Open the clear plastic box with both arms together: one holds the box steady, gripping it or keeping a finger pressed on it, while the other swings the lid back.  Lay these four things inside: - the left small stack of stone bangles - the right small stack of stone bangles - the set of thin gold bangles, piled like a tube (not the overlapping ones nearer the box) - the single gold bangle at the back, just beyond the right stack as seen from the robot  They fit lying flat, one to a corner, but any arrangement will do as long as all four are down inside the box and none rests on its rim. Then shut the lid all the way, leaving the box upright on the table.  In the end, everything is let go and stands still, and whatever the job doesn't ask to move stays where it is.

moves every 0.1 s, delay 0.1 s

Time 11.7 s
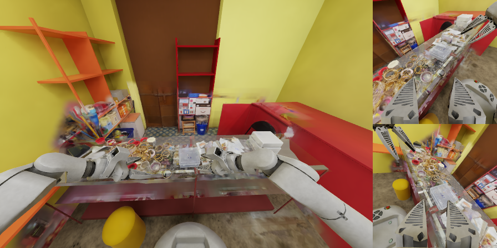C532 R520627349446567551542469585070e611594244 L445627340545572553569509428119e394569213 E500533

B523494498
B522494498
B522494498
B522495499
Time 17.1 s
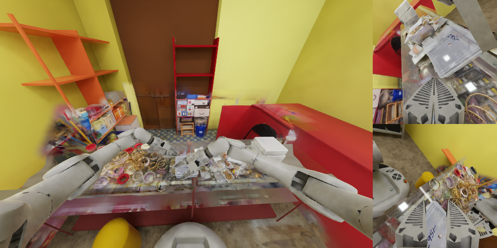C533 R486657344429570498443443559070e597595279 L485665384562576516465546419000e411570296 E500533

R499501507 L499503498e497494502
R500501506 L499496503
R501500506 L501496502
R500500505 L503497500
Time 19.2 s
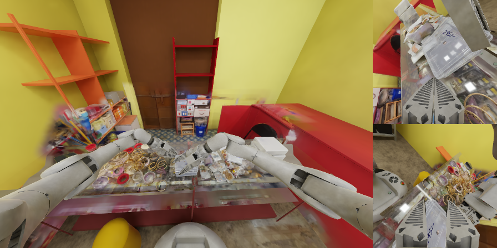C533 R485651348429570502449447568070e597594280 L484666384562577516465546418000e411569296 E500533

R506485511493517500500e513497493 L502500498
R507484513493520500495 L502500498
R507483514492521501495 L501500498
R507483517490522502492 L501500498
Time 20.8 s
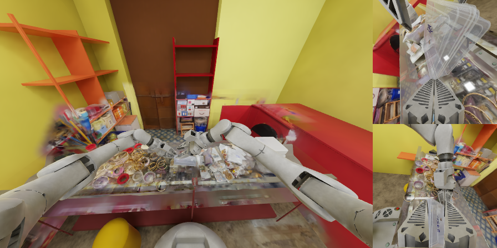C533 R487632362430569520508479598055e594596280 L484667383562577516465545418000e410568296 E500533

R507502508 L503498499
R506503507 L503498499
R506503506502501498500 L503498499
R505505503504498498500 L503498499
R505507500505496497500 L503498499
R504509497506495497504 L503498499
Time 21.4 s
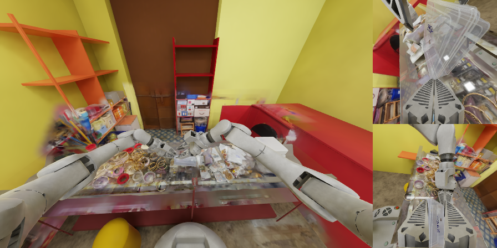C533 R487633361430569520505477597054e595595280 L484667383562577516465545418000e410568296 E500533

R503510496507494497500 L503498499
R502512493507493497505 L503498499
R502513491507492496500 L502498499
R501514492508490496500 L502499499
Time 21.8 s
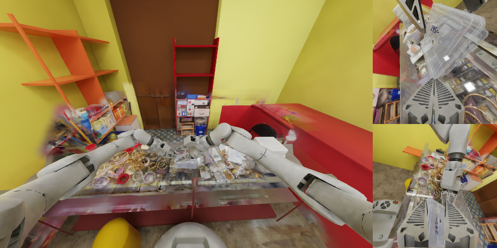C533 R487636358431570519494469595059e597595278 L484666383562577516465545418000e410568296 E500533

R500514492508489497500
R500514494508488498505
R500514494509486498505
R500514495509485498506
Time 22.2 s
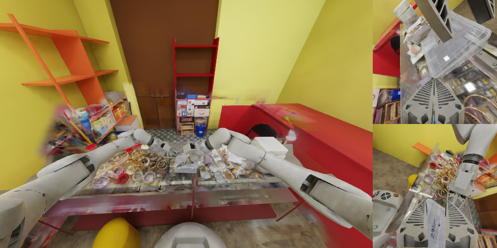C533 R486642353430570514478460589063e599595277 L485666383562577516465545418000e410568296 E500533

R500513495508486498500
R500513495507487498500
R499513495506487498500
R499511497506488499500
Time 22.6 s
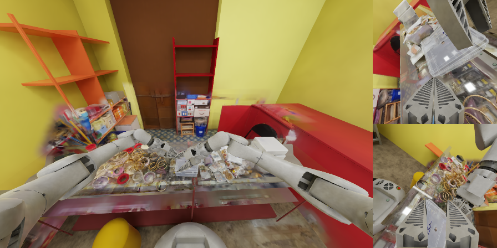C533 R485648350429570507460452578067e599594278 L485666383562577516465545418000e410568296 E500533

R499509499506489500500
R500509500505491500500
R500508501504492499500
R500506502503495499500
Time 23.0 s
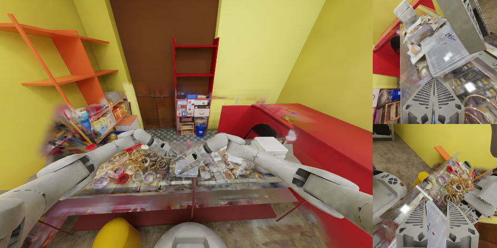C533 R484652348429570501449448569067e598593280 L484666383562577516465546418000e410568296 E500533

R501504503503497500500
R501504504e502497503
R502504504
R504502499
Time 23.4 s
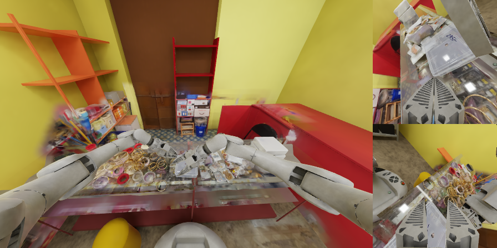C533 R483653347428570499446446565068e597593282 L484666383562577516465546418000e410568296 E500533

R505502493
R505506490501499499500
R505509490502497499500
R505511491503495500500 L500500503
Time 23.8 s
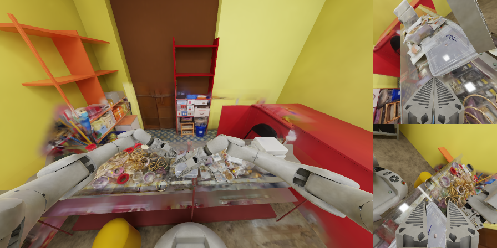C533 R484654345429570500446445564068e599593280 L484666383562577516465546418000e410568296 E500533

R505513492503494500500 L500499506
R504510495501496499500 L500495507
R502503498 L500492506
L499494505
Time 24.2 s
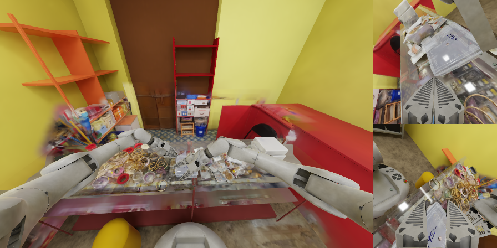C533 R486658343429570498443444559068e599593280 L485666384562577515465545418000e411567297 E500533

L498496505
L498498504
L499498503
L499498503
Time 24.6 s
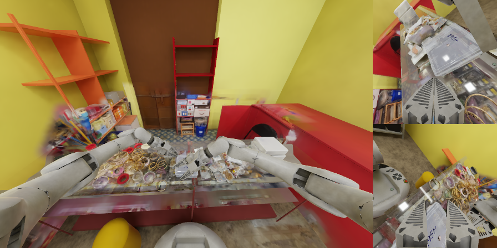C533 R486657343429570498442444559068e599593280 L485665384562577515464545418000e411567297 E500533

L499498503
L499499503
L499499502
hold
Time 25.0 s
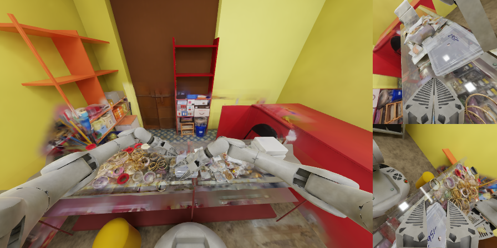C533 R486657343429570497442444559068e599593280 L485665384562577516465545418000e411567297 E500533

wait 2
R499500499500499500500 L497500500500499500500 B502503494
R498500498500498500500 L495500499500498500500 B502506488
R497500498500497500500 L493501497500497500500 B502509483
R496500498500497500500 L493502495500497500500 B502512481
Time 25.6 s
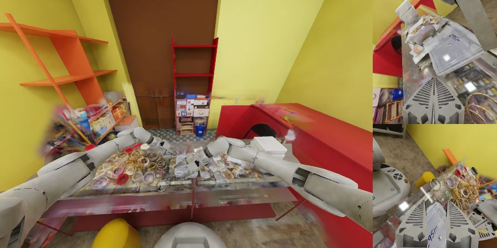C533 R486658342429571497441444558068e598592280 L484664385562577517466546418000e410567296 E500533

R496500498500497500500 L493503495500497500500 B502514480
R496499497500497501500 L493504495500497500500 B502514480
R497499497500497501500 L493503495499497500500 B503515480
R496499497500497500500 L493503495499497500500 B503515480
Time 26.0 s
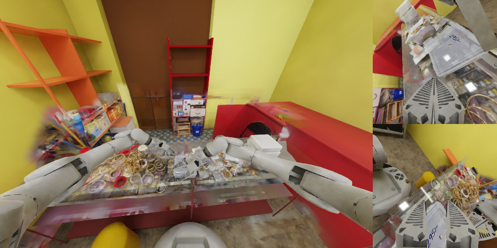C534 R484656339430571493438444554068e596590281 L479662381561577520470546416000e405565289 E500533

R496499497500497500500 L493503495500497500500 B503515480
R496499498500497500500 L493503495500497500500 B503515481
R497499497500497500500 L493503495499497500500 B502515481
R496498497500497501500 L493503495500497500500 B502515481
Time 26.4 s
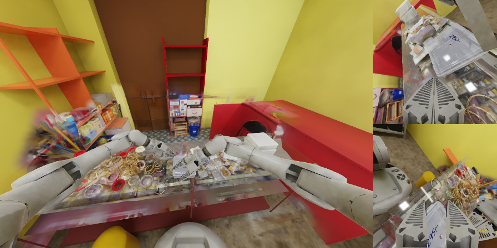C534 R482655337430571492437444553068e593590280 L477661379561577521472546416000e400565286 E500533

R496499497499497501500 L493502495500497500500 B502515480
R496500497499497500500 L493503494499497501500 B502515480
R496499497 L494503495499497500500 B503515480
R496498497500497501500 L494502495500497500500 B503515480
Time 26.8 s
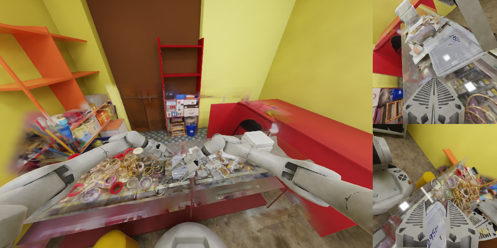C533 R480656340430571488434444550068e590590287 L473662382559577524477545414000e396565286 E500533

R497499497500497501500 L493503495 B503515480
R497499498500497500500 L493503495500497500500 B502515480
R496499497500497500500 L494502495500497500500 B502515480
R496498497500497500500 L494503493499497500500 B502515480
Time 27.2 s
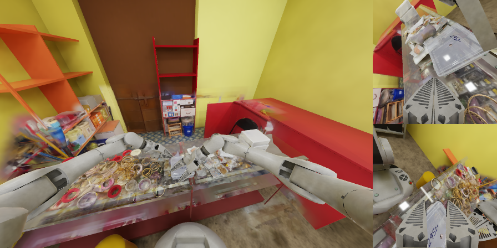C533 R479656340431571486433444548068e587590288 L470662382558577526479546414000e393566285 E500533

R496499496500497500500 L494503494499497500500 B502515480
R497499498 L496503496 B502512486
R498499499 L498503498 B502509492
L500502499 B502506496
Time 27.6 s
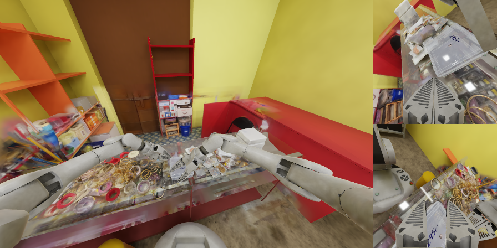C533 R479655340431571484431444546068e587588289 L469661381558577527481545413000e392564283 E500533

hold
hold
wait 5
R498500501499502501500 L501500501500503500500
R497500502499504501500 L503501502500507500500
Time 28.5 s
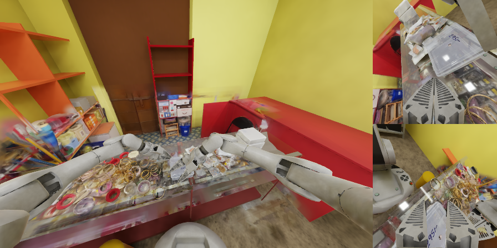C533 R480654339431571484431444546068e588588289 L470661380558577527481545413000e394563283 E500533

R496500503499506500500 L505500503501512500500
R497501504500507500500 L506500505501515500500
R498501505500507500500 L507499507501515500500
R500503504500506500500 L508497508501515500500
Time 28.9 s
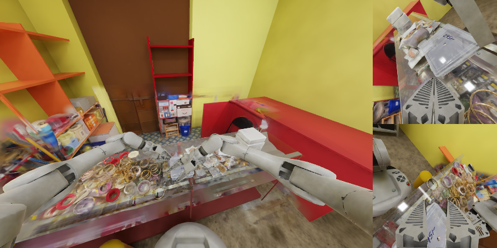C533 R477653340429570488435443551068e590589287 L472663380562577518468545416000e401564291 E500533

R501502504500504499500 L507496503501511500500
R502503502 L507495499502507500500
R501502505 L502499497501504501500
R501502508 L499501498
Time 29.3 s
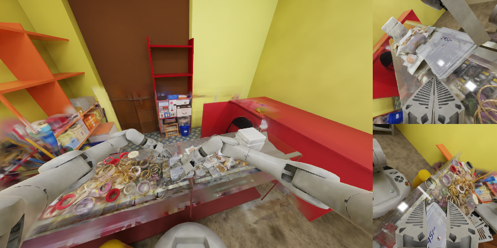C533 R477653340429570490437444554068e591589286 L474662381564576511459546421000e409562300 E500533

R500501509 L498501499
R499500508 L498501498
R499501506 L498502498
R500501506 L498502498
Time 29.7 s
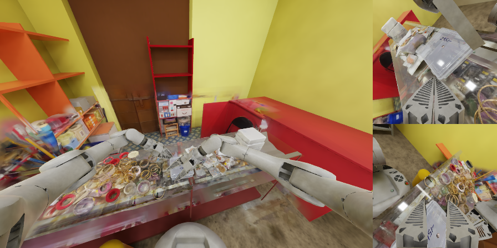C533 R477654343429570490437444554068e589589287 L474662381564576511458546422000e409561300 E500533

R501501506 L499501498e501495504
R501501505 L499501498e501495504
R501500505
R501500505
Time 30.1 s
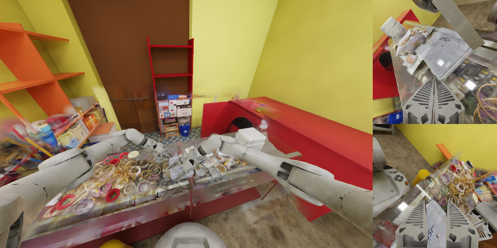C533 R476654343430570490437444554068e589589287 L474662381564576511458546422000e409560301 E500533

R501500505 L500501498
R501501505
R501501505
R501501505
R501499506
R501497506500503500500
R501494507499504500500 L500501498
R501492508499505500500 L500501498
R501494508499504500500 L500501498
